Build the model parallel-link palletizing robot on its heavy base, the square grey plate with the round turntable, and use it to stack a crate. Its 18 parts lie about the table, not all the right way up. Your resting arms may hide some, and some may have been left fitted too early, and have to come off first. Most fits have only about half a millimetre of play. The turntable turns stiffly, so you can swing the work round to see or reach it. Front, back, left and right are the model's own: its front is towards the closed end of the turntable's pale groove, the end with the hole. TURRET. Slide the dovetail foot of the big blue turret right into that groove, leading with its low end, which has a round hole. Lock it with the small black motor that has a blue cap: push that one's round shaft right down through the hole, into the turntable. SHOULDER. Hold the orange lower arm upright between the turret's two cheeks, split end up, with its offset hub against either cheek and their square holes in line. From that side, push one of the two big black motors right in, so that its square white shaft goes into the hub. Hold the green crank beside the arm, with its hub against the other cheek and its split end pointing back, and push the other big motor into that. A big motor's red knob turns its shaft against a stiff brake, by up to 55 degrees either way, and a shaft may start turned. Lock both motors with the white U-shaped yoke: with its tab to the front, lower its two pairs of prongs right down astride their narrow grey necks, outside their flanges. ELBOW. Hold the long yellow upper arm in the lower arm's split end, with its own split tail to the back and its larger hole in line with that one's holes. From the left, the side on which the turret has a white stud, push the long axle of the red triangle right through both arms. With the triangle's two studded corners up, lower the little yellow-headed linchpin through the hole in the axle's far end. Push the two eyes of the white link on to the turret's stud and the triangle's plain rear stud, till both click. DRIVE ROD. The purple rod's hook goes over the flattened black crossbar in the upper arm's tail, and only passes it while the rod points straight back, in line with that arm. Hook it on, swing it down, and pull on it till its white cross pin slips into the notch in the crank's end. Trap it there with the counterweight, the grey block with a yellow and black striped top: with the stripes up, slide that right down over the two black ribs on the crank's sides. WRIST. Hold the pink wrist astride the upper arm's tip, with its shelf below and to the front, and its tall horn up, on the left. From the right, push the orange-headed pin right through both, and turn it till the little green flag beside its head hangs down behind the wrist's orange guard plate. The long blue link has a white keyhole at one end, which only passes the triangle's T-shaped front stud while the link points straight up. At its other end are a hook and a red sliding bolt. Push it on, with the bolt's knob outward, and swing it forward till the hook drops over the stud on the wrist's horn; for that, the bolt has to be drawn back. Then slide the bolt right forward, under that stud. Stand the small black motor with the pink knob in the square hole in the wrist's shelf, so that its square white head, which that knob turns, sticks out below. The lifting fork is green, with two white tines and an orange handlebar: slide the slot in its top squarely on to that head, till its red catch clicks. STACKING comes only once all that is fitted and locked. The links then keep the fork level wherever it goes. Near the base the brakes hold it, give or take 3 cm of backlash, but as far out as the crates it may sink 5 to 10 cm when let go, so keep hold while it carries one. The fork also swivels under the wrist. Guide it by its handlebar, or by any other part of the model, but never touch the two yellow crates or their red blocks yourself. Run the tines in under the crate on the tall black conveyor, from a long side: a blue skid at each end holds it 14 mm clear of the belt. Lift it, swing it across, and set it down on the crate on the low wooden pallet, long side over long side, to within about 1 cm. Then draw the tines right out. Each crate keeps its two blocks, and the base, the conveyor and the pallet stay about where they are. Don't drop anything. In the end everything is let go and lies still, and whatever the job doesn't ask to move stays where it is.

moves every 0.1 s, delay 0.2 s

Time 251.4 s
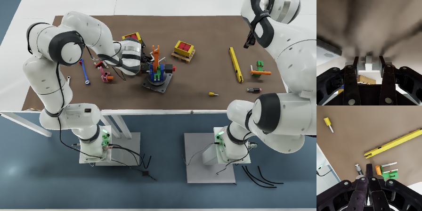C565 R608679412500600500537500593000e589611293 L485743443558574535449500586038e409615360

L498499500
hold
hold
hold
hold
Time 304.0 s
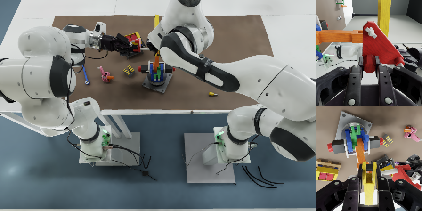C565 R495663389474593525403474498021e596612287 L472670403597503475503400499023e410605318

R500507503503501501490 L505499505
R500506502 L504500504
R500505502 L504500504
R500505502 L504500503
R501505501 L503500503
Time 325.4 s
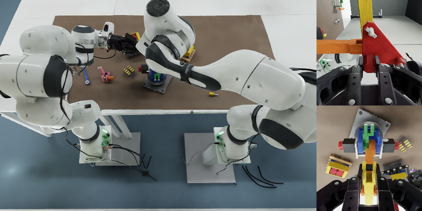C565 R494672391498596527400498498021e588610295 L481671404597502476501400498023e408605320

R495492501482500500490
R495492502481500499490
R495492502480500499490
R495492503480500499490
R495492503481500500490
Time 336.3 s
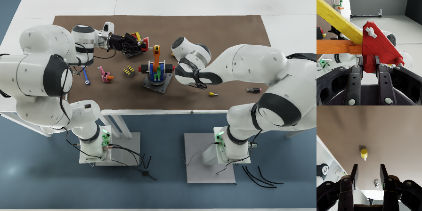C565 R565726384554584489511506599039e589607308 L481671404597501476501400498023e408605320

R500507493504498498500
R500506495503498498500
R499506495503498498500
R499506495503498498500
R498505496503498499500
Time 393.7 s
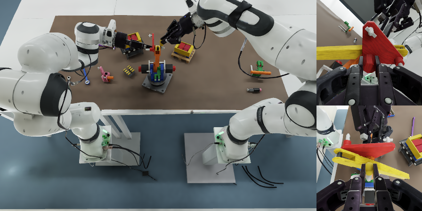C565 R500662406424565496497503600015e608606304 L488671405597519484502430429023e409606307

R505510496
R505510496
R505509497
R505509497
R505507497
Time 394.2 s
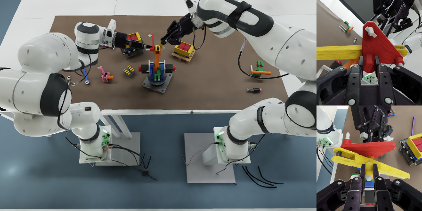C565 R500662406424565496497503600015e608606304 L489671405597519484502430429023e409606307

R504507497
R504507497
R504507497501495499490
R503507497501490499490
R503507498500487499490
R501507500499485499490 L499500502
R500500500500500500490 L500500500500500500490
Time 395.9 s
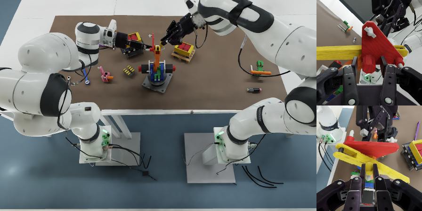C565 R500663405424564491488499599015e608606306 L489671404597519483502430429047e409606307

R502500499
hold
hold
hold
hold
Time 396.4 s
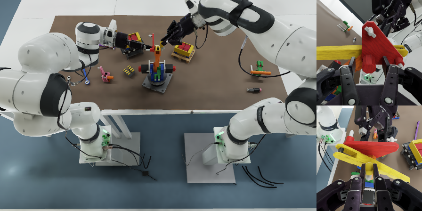C565 R501663405424564492489500599015e609606306 L489671404597519483502430429050e409606307

hold
L493498502
L486497503
L477495504
L471495503
L462496500499501502500
L455498498498501504500
L451504491496500509500
L450510485493499513500
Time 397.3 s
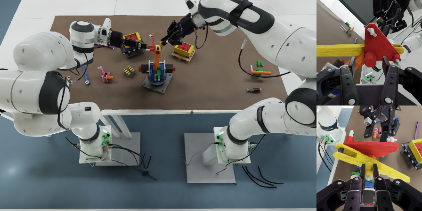C565 R501663405424565492489500599015e608606306 L482670406597519485503430429050e408606307

L451513480491498516500
L465508481493498512500
L466510479493497513500
L463514477493496514500
L457518475492496517500
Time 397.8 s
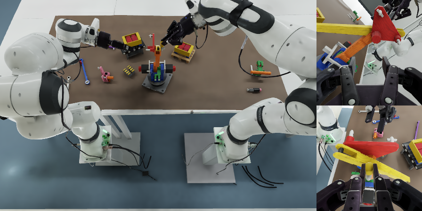C565 R501663405424565492489500599015e608606306 L466674404594530484512426433050e407607304

L465512479493496513500
L465511479493495513486
L463514477492495514486
L457518475492494516486
L465512479493495513500e520511478
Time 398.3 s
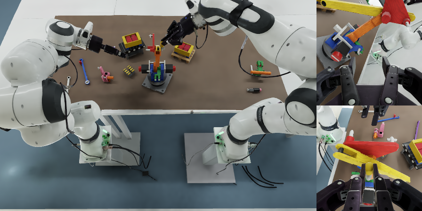C565 R501663405424565492489500599015e608606306 L454680399589543485526425439044e409609298

L465512479493494513500e522512478
L462515477493493515500
L457519475492493517500
L467514479494494514500
L466514479494493514500
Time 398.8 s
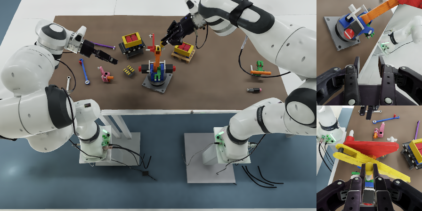C565 R501663405424565492489500599015e608606306 L442686394582555486540426446036e413611292

L463516478493492515500
L457519476492491517500
L466514480494492513500
L464514482495491513500
L461516483495491515500
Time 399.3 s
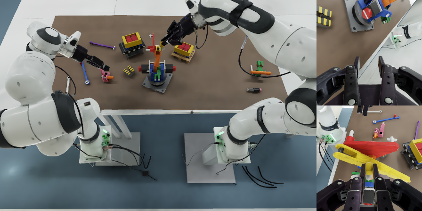C565 R501663405424565492489500599015e608606306 L430692388574566487554430453036e418614289

L454520483494490517500
L463515487495491514500
L462516490495490514500
L458517492495489515500
L452521493495489518500
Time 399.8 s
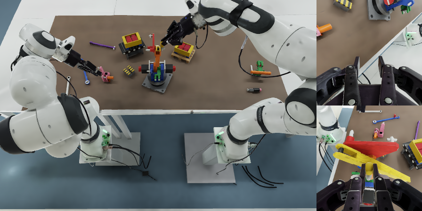C565 R501663405424565491489500599015e608606306 L417698385565575489567437461036e422616287

L462516493496491514500
L461516495496490515500
L458518497495489516500
L452520499495488518500
L462516497495491514500
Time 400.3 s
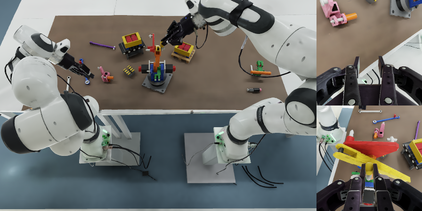C565 R501663405424565491489500599015e608606306 L405704385555583492578446469036e425616288

L461517498495490514500
L457519498494489515500
L451522500494488517500
L461517498494491513500
L460518499494491512500
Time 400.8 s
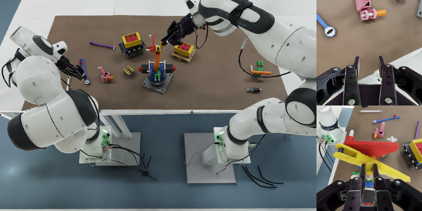C565 R501663405424565491489500599015e608606306 L391709386541591497589459479036e428616291

L457519500494490513500
L450523502495488515500
L461519500495490511500
L460520499495490511500
L457520500495489512500
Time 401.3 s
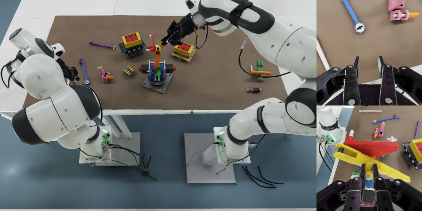C565 R501663405424565491489500599015e608606306 L378715388527596500596474489036e429615295

L451522501495488514500
L461518499495490511500
L464519499495491510500
L466519499496491509500
L467518499496491509500
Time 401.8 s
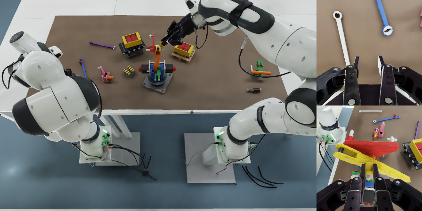C565 R501663405424565491489500599015e608606306 L365721390514599503599486499036e429613301

L470518498496492508500
L475515498496493507500
L480514497496495505500
L485514497496496504500
L487514496496496503500
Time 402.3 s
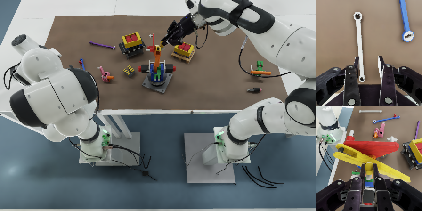C565 R501663405424565491489500599015e608606306 L356726391505600504600495507036e427611307

L488515496496497502500
L488515496496497502500
L488515496496497502500
L489513496496497502500
L490510496496498502500
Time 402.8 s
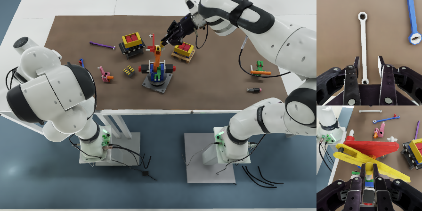C565 R501663405424565491489500599015e608606306 L354729391503600504600497508036e425610309

L491507496496498502500
L492505496496498502500
L492504496496498502500
L492504496496498502500
L493504498497498501500
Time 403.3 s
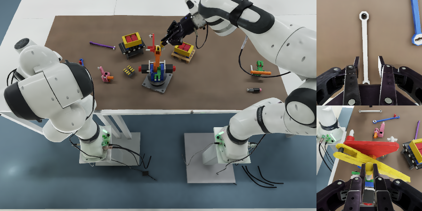C565 R501663405424565491489500599015e608606306 L354731391503600503600497508036e424609311

L495503500
L497501502
L499499503
L500498503
L500498501
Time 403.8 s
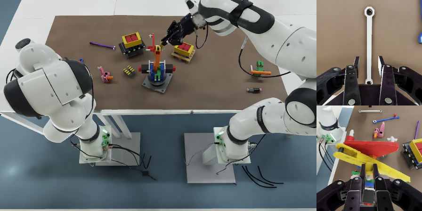C565 R501663405424565491489500599015e608606306 L352732390501600500599499510036e423609313

hold
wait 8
L501509499
L500516498
L500520498
L500524500
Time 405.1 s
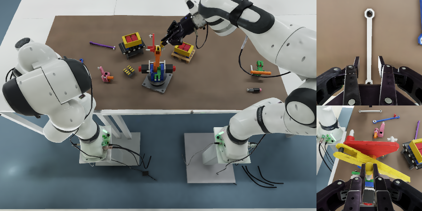C565 R501663405424565491489500599015e608606306 L352732390502600500599498510036e422608314

L500524501
L500522502
L500519503
L500517503
L500516503
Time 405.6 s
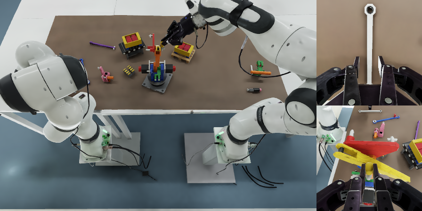C565 R501663405424565491489500599015e608606306 L352738389502600500599498510036e419607316

L500513502
L500513502
L500514501
L500512501
L500510501
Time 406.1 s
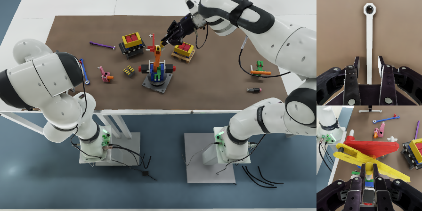C565 R501663405424565491489500599015e608606306 L352741390502600500599498510036e416606318

L500508501
L499507502
L499506502
L500506501
L501504501
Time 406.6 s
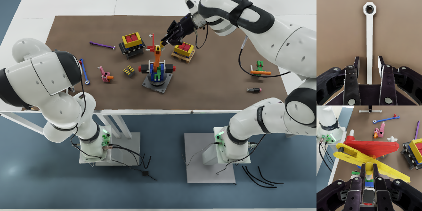C565 R501663405424565491489500599015e608606306 L352743390502600500600499510036e415606319

L501502501
hold
hold
hold
hold
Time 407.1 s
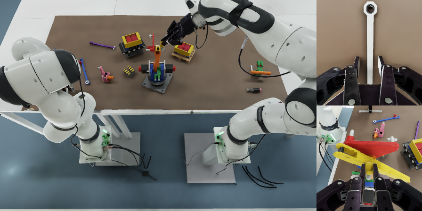C565 R501663405424565491489500599015e608606306 L352744390501600500599499510036e414606320

hold
L500499501501500500464
L500499500501500500464
L500499500501500500464
L500499499500500500480
L500499499500501500491
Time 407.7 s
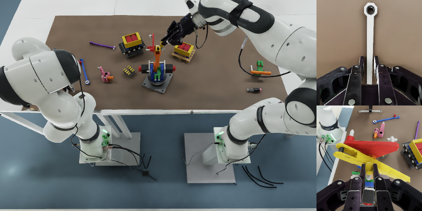C565 R501663405424565491489500599015e608606306 L352744390501600501599498511015e414606321

L500499499500501500491
L500499499500501500491
hold
hold
hold
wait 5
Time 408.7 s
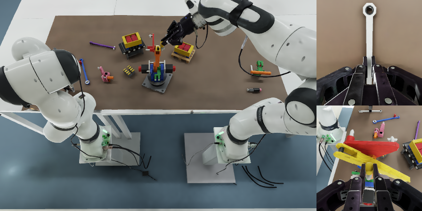C565 R501663405424565491489500599015e608606306 L352744390502600501599498511009e414606320

L501484499
L501470500
L512456508500495496491
L522447516501490492491
L532452524500486489491
L538461528500484487491
